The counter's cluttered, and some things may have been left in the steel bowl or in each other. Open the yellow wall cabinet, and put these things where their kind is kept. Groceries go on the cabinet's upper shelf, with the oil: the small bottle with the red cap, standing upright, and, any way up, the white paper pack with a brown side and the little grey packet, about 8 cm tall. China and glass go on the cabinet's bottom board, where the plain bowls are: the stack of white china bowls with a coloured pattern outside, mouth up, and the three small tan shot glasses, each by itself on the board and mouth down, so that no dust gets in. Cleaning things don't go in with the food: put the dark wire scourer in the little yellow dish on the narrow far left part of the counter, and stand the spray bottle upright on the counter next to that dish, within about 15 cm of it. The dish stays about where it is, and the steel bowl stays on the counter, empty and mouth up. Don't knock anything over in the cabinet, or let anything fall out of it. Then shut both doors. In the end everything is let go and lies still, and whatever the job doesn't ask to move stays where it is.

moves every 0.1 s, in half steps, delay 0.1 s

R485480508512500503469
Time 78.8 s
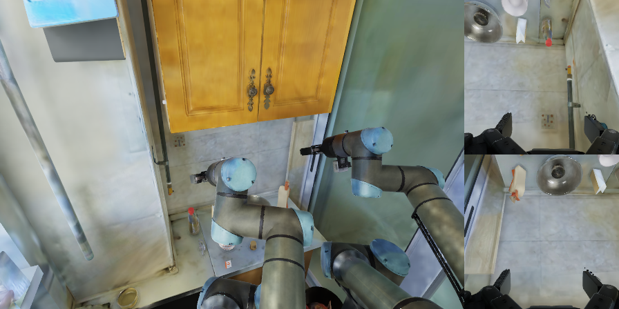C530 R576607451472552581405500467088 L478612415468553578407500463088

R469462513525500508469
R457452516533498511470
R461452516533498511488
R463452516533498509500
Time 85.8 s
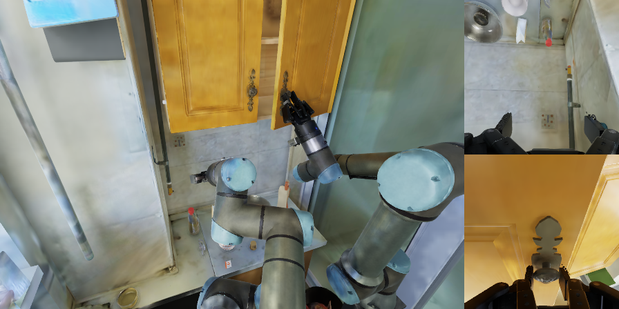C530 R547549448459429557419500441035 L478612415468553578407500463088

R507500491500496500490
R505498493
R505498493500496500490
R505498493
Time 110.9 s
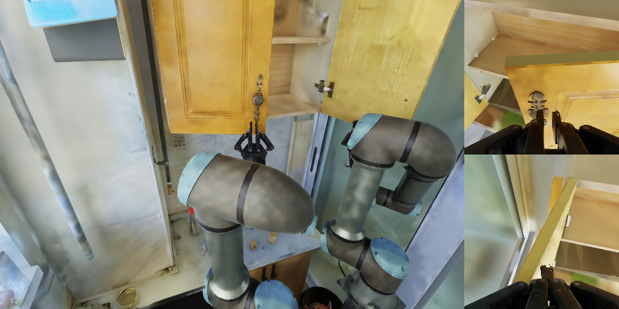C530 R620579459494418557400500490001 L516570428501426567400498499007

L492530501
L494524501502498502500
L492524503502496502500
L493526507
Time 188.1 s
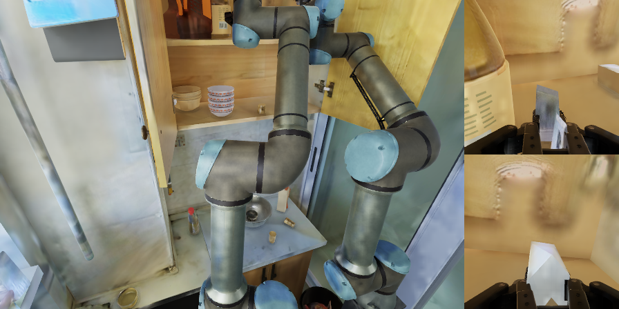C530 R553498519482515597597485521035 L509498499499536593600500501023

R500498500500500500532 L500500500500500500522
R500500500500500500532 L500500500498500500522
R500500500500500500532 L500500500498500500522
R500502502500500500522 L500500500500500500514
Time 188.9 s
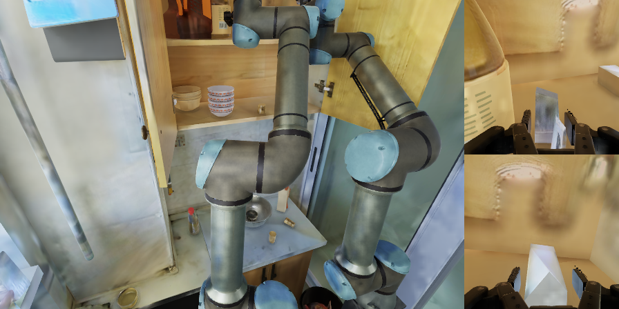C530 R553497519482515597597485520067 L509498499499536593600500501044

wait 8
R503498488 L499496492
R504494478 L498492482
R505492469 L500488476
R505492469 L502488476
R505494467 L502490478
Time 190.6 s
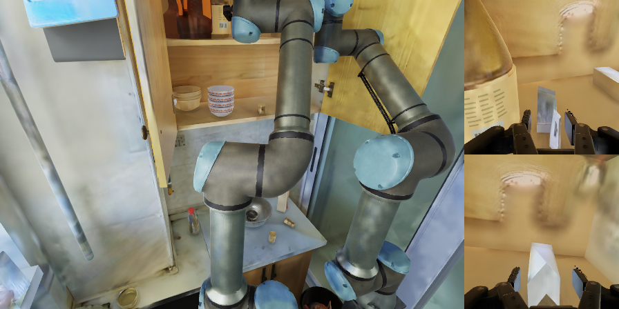C530 R555495509482515597597485520067 L508494491499536593600500501044

R502498478502498496500 L500498480
R504502476501496492500 L500502480498496500500
R505500467501492488500 L501502472
R507500469501492488500 L503502472500496500500
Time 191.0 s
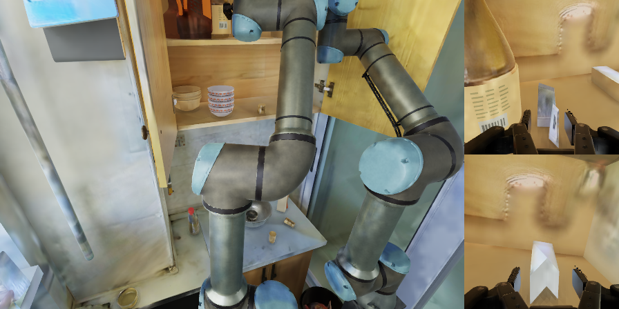C530 R556495504481515597596482522067 L509493487498536593600500502044

R507500467501492488500 L503504470500496500500
R507500469501494490500 L503502472
R505500471499494490500 L501504474500496500500
R504506476499494490500 L500510476
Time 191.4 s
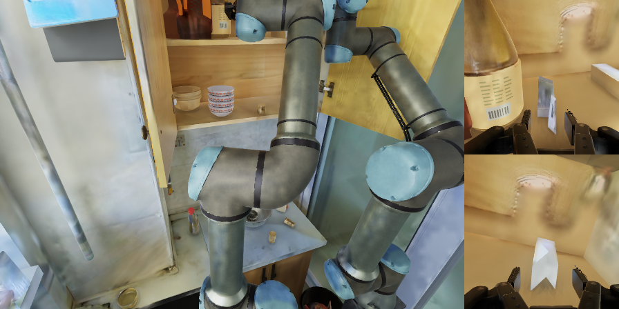C530 R557495498477516596593475526067 L509494481496536593600500504044

R504512476499492490500 L499512474500496500500
R505514473501492490500 L501516474500494500500
R505512473501492488500 L501516474500494500500
R505512473501494488500 L501518474500496500500
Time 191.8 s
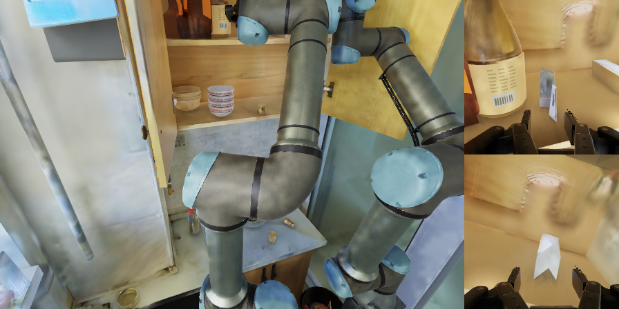C530 R558497493474518595590469531067 L509496476493536593600501507044

R505514473499494488500 L499516472498496498500
R506514475499494490500 L502516476
R502516480501494490500 L500520478498496500500
R500522484501494490500 L498524482500496500500
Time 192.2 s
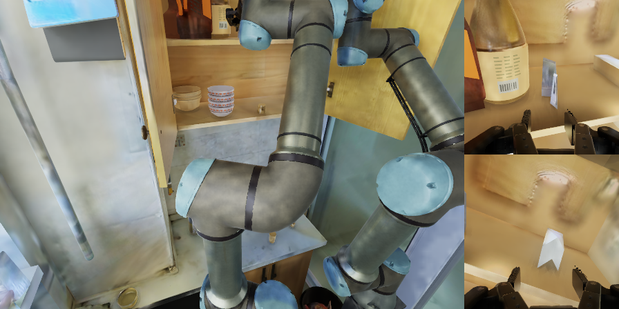C530 R559499489471520594586462534067 L509499471491537592600500509044

R501524486501494488500 L498526482500494500500
R503524486501494488500 L498526482
R503524486501494488500 L498526482500496500500
R503524486501494490500 L496526480500496500500
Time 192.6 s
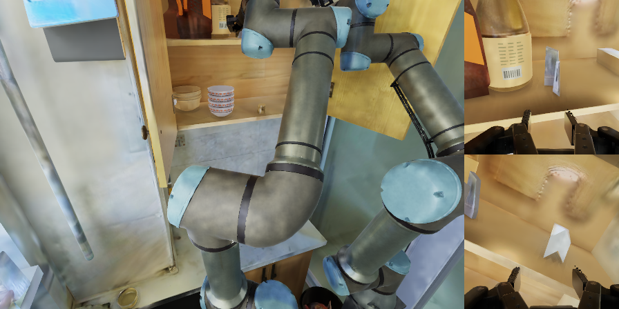C530 R559503486469522593582456537067 L508503467488537592599501512044

R503524486501494488500 L498528482500496500500
R501516492499496492500 L499518488
R499518494499496492500 L499518492500496498500
R499522494499496492500 L497522492
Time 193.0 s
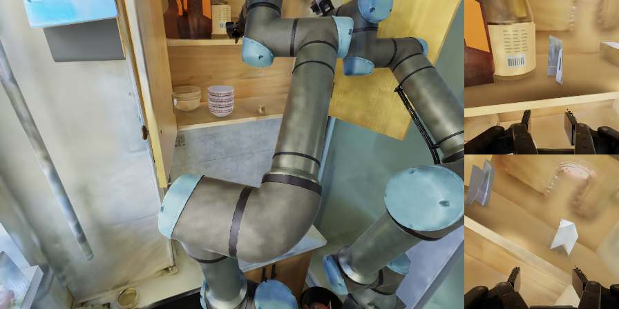C530 R559507483468524592577451540067 L508508464487537592599501514044

R499530492501494490500 L497532490
R501528490501494490500 L495532490500496500500
R501530492501494490500 L495530490
R501530492501494488500 L497530488500494500500
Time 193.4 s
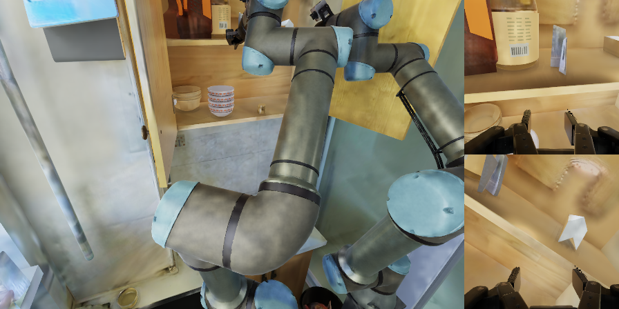C530 R559512482466526591573446542067 L507513462485537591599500517044

R499530492501494488500 L497530488
R499520494501496492500 L499522492
R500522496501496492500 L495522494500498498500
R500524496501494492500 L495526494
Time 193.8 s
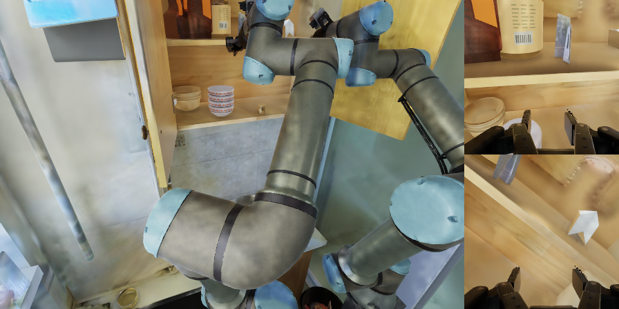C530 R559517481465528590568441545067 L506517460483537591598500519044

R499532494501494490500 L495532492500496500500
R501530494501494490500 L495532492500496500500
R499532494501494488500 L495532494
R499530494501494488500 L495532494500496498500
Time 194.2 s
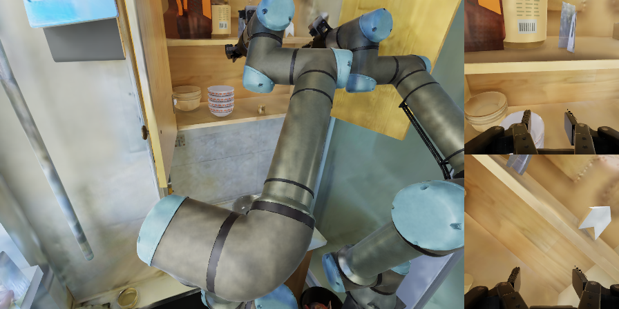C530 R559523480464529588562437547067 L505523459481538591598500521044

R499532494499494488500 L495532492
R500524496499496492500 L495524494500496500500
R500524496499496492500 L496524496
R500526496501496492500 L496526496500496500500
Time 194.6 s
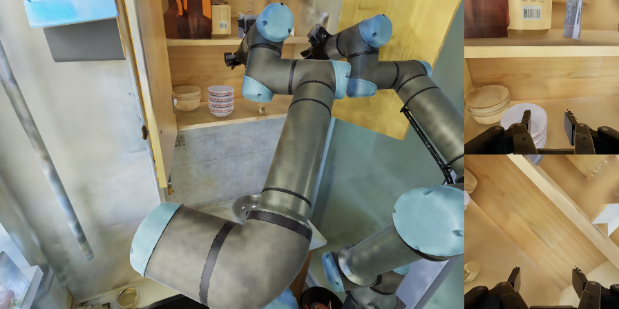C530 R559528479463532587556433549067 L504528458479538590597499523044

R499532494501494490500 L495532494
R500532496501494490500 L495532494500496500500
R500532496501494490500 L495532494500496500500
R500532496501494490500 L495530494
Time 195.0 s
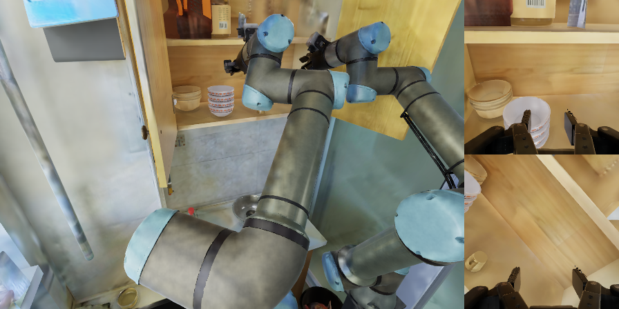C530 R559534478462534586550430550067 L503533457477538590597499525044

R500532496501494490500 L493530493502496498500
R500524496501494492500 L495526494
R500524496501494492500 L495526494502496500540
R500528496501494490500 L496528496500496500540
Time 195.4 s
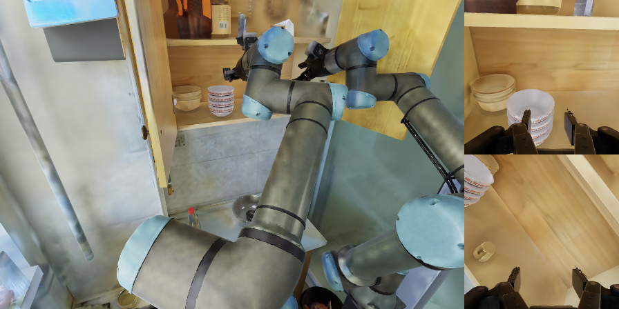C530 R559539477461536585544426552067 L502538455476537590596499527045

R500532496501494490500 L494530497500496500540
R500532496501494490500 L494530497500496500528
R500532496501494490500 L493530495500496500515
R500532496501494490500 L495532494
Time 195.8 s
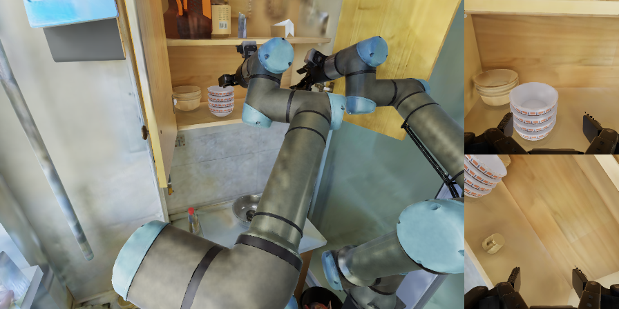C530 R559545476460538583537424553067 L501543454473537589596499529086

R500532496501494490500 L495532494500498498500
R500526496501496492500 L496528496
R502528498501496490500 L494526497502496500500
R502528498501496490500 L494528497
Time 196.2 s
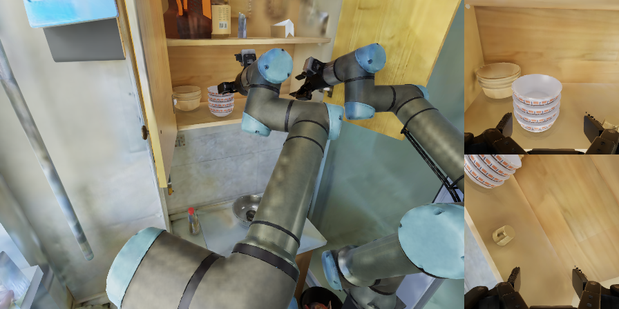C530 R559550475460540582530421554067 L500548453472537589595498531087

R500532496501494490500 L494530497500496500500
R500532496501494490500 L496532496500496500500
R500532496501494490500 L494532497
R500532496501494490500 L494532497500496500500
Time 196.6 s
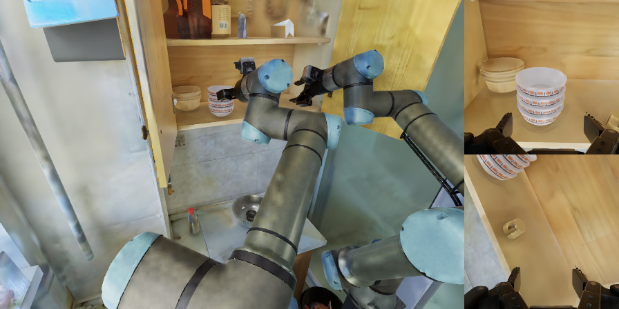C530 R559556474460543581523419554067 L499554452470537588594498533087

R500532496501494490500 L494530497
R500528496501494492500 L496526496500496498500
R500528498501494492500 L496528496
R500528498501494492500 L496528498500496500500
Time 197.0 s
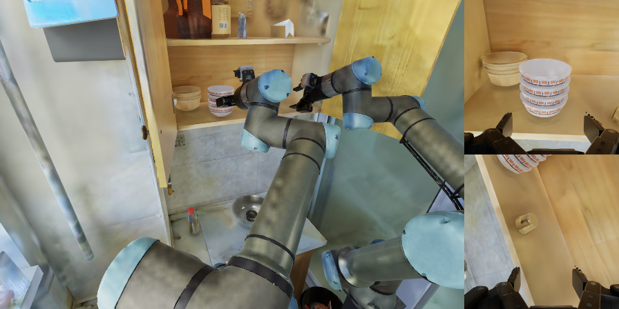C530 R559562474459545580516418555067 L498559451468537587594498535087

R500532498501494490500 L494532499
R502532498501494490500 L494532501500496500500
R502532496501494490500 L496532500500496500500
R502532496501494490500 L496532500
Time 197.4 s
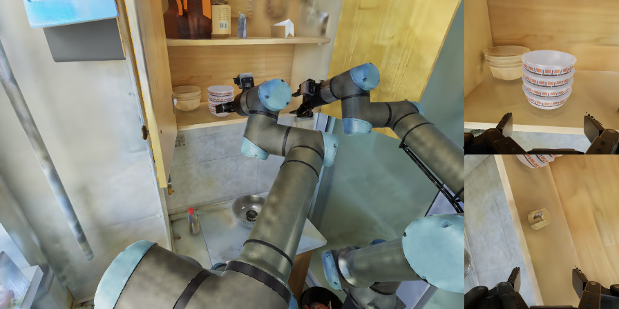C530 R559568473459547578509417555067 L497564451466537587593498537087

R500532496501494490500 L496532498500496500500
R500528498501494492500 L496528498
R500528498501494492500 L494528501500496500500
R500530498501494490500 L496528502500496500500
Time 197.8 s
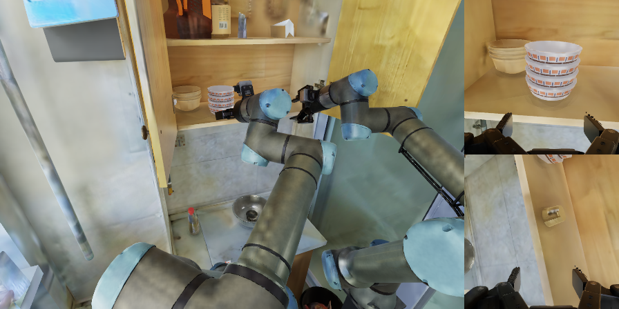C530 R559573472459549577502416554067 L496569451465537586592498539087

R500532498501494490500 L494532503
R500532496501492490500 L494532503500494500500
R500532496501492490500 L494532503
R502532498501494490500 L494532503500494500500
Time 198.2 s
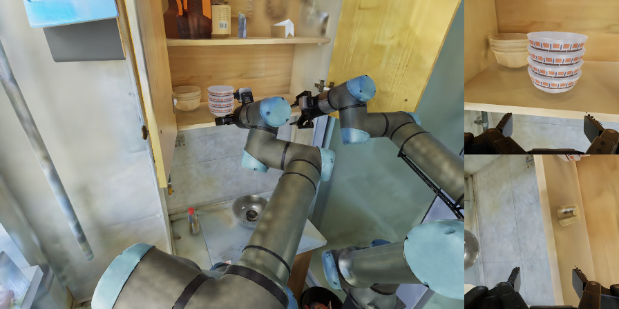C530 R559579472459551575494416554067 L495575451462537585591498541087

R500534498501494490500 L494534505
R500528498501494492500 L494528503498496500500
R500528498499494492500 L496528504
R500528498499494492500 L496530504498496500500
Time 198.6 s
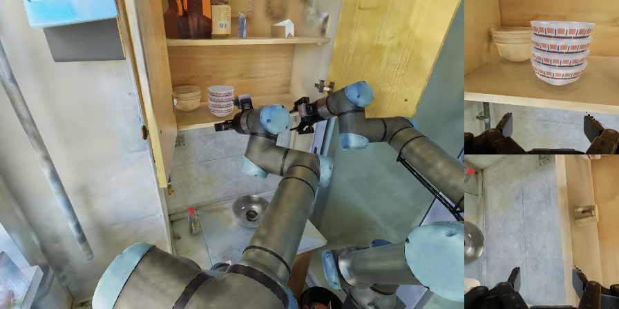C530 R559585471459553574487416553067 L494580452460537584590498543087

R500534500501494490500 L495534507500494500500
R500534500501492490500 L493534507500494500500
R500532500501492490500 L495532507498494500500
R500532498499492490500 L495534507
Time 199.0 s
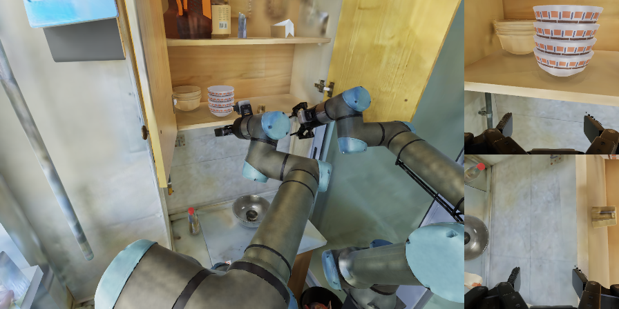C530 R559590471459556572479417552067 L493585452458537583589499546087

R500534498501494490500 L495532507498494500500
R500528500501494492500 L495528507
R500528500501494492500 L495528507
R500528502499494492500 L495530507500496500500
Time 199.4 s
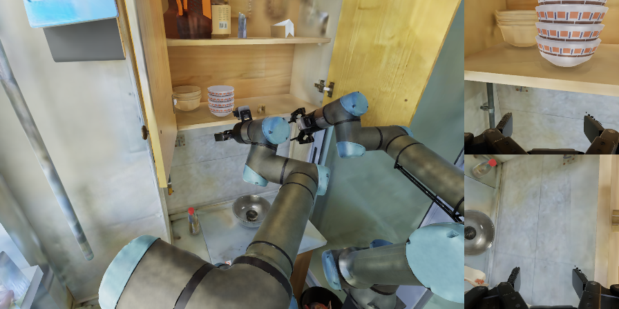C530 R559596471460558571472418551067 L492590453455538581587499549087

R500534502499494490500 L495534509498494500500
R500534502499492490500 L495532509498494500500
R500534502501492490500 L495534509498496500500
R500534502501492490500 L493534507500494500500
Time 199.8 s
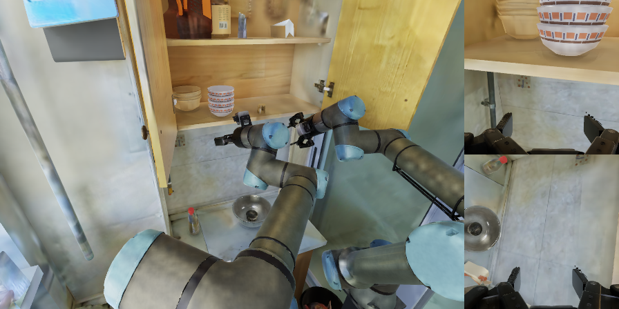C530 R560602471460560569465420550067 L491596455453538580586499551087

R500532504501494490500 L493532507500494500500
R498528502499494492500 L495526507
R498524502499494494500 L495524507498496500500
R500524502499494494500 L494524505
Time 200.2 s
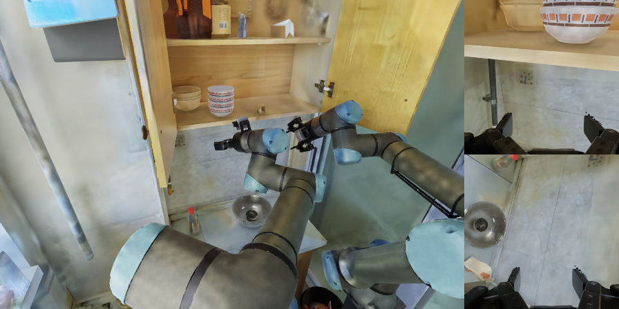C530 R560607471461563568459423548067 L490601456451538578584499553087

R500522504499494494500 L494524505
R500522504499496494500 L496520504500496500500
R500518504500496496500 L496518504
R500518502500496496500 L496518504
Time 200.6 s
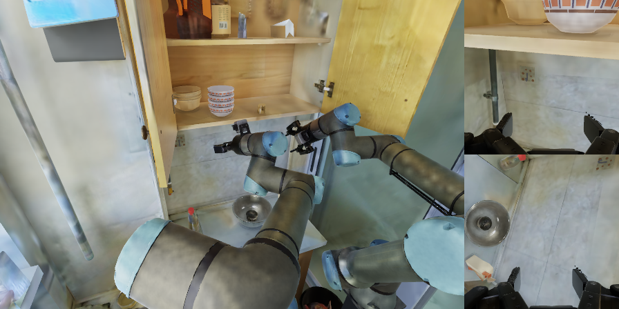C530 R560611472461564566454424547067 L489604457449539577583500555087

R500514502500496496500 L496518504498498500500
R500514502 L496516502
R500514502500498496500 L496514502
R500514502 L498510502
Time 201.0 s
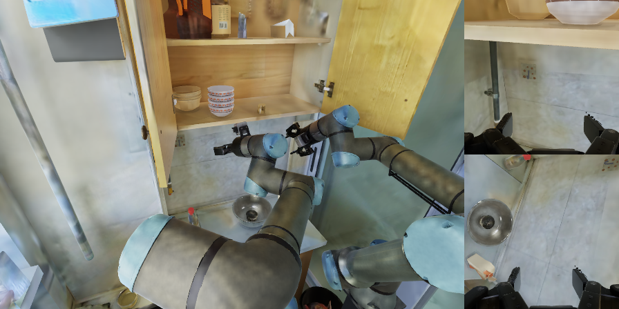C530 R560613472461565566452425546067 L489607457448539576583500556087

R500512502500496496500 L498512502500498502500
R500510502 L498510502
R500508502 L498510502
R500508502500498498500 L500510502
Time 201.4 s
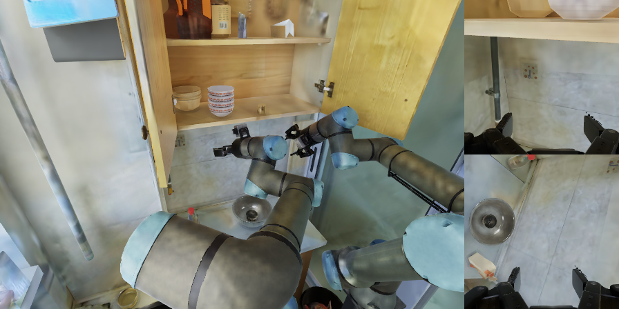C530 R560615472462566565450426545067 L489608458447539576582501557087

R500508502 L498510502498498500500
R500508502 L498508502
R500508502 L498506502
R500506502500498498500 L498506500
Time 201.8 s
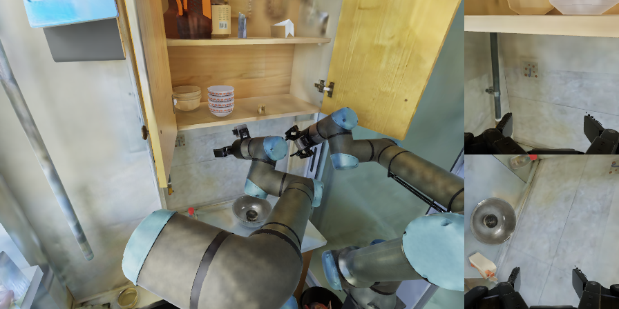C530 R560616472462566565448427544067 L488609458447539575582501558087

R500508502 L498508502
R500508502 L498510502
R500506502500500498500 L498510502
R500506502 L498508500500498500500
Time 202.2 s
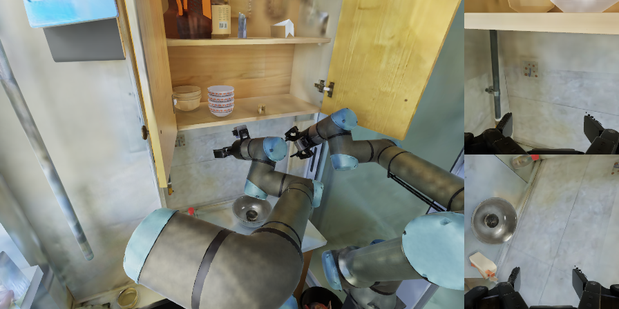C530 R560617472462566564447427544067 L488610458446539575582501558087

R500506502500498498500 L498508500
R500506502 L498508502
R500506502 L500508502
R500504502 L500504502
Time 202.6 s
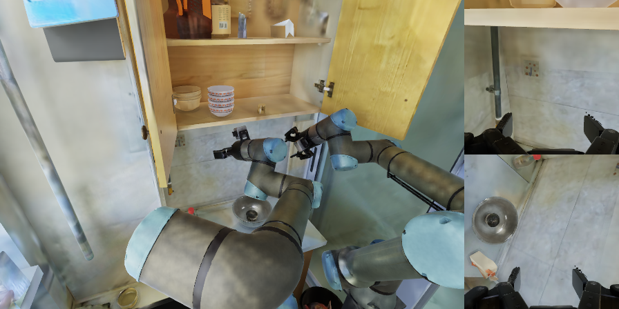C530 R560618472462567564446428543067 L488611458446539575581501559087

hold
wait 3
R502512502500496496500 L496514502500498500500
R502522504499494492500 L494524505500496500500
R502532504497492490500 L493532507498494500500
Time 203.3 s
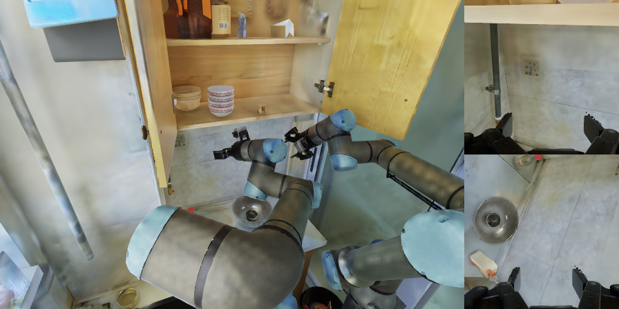C530 R560619473462567563445428543067 L488612459445539574581501559087

R502534504497492490500 L493532507498494500500
R502534502499490490500 L493532507498494500500
R502534504499490490500 L493532507500494500500
R502532504499492490500 L493532507500494500500
